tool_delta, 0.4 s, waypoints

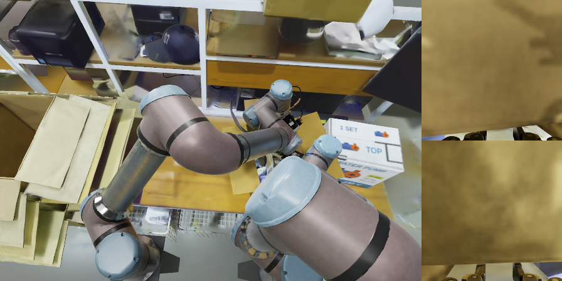R 352 922 315, -3 100 -3, -99 -3 -11, 33. L 320 921 570, 21 98 5, 97 -22 11, 32. Camera 1090, 1 87 49, 100 -1 0

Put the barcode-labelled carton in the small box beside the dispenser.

R502500499500499500499 L501500502500499500501
